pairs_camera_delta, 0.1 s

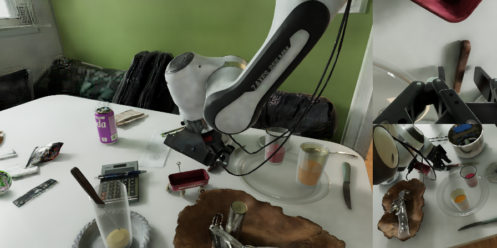R 96 111 717, 32 69 64, -70 -29 65, 44. Camera 428, -3 -90 -43

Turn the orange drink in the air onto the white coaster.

position x=-2 y=-10 z=-6 rotation rx=+0.0 ry=-0.2 rz=+0.0 grip=-1
